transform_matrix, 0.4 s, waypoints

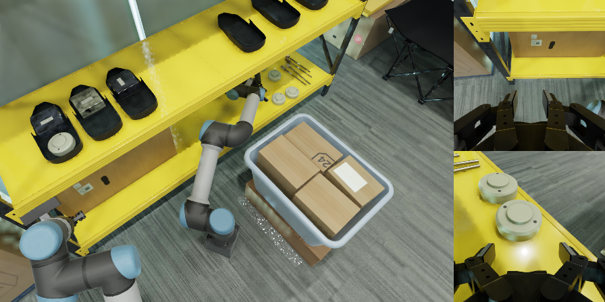R 67 -1153 56, -73 -22 -65, -39 91 13, 85. L 370 72 618, 43 -24 -87, -49 -87 0, 35. Camera -183 142 1503, 19 -48 -86, -93 -38 0
right matrix: -0.563 -0.386 -0.731 0.067 -0.343 0.914 -0.218 -1.153 0.752 0.128 -0.647 0.056; gripper: 0.085
left matrix: 0.759 -0.486 0.434 0.370 -0.422 -0.874 -0.241 0.072 0.496 0.000 -0.868 0.618; gripper: 0.035

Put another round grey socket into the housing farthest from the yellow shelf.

right matrix: -0.625 -0.350 -0.698 0.060 -0.239 0.937 -0.256 -1.181 0.743 0.007 -0.669 0.050
left matrix: 0.759 -0.486 0.434 0.370 -0.423 -0.874 -0.240 0.071 0.496 -0.001 -0.868 0.618
